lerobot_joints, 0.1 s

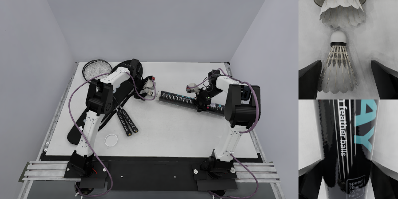R joints -7 112 75 -48 -25 -77, 366 -297 29, 11 42 -90, 97 -26 0, 68. L joints -23 144 122 -54 41 84, 461 24 28, -8 -67 -73, -93 32 -19, 85. Camera -163 -7 854, 57 1 -82, 1 -100 -1
{"right_j1.pos": -7.1, "right_j2.pos": 112.3, "right_j3.pos": 75.3, "right_j4.pos": -48.2, "right_j5.pos": -25.4, "right_j6.pos": -76.8, "right_grip.pos": 79, "left_j1.pos": -22.9, "left_j2.pos": 143.5, "left_j3.pos": 121.6, "left_j4.pos": -53.9, "left_j5.pos": 41.4, "left_j6.pos": 84.2, "left_grip.pos": 99}

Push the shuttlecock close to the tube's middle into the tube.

{"right_j1.pos": -7.2, "right_j2.pos": 112.7, "right_j3.pos": 75.3, "right_j4.pos": -48.0, "right_j5.pos": -26.6, "right_j6.pos": -77.6, "right_grip.pos": 46, "left_j1.pos": -24.7, "left_j2.pos": 141.6, "left_j3.pos": 121.8, "left_j4.pos": -53.7, "left_j5.pos": 32.4, "left_j6.pos": 81.5, "left_grip.pos": 100}
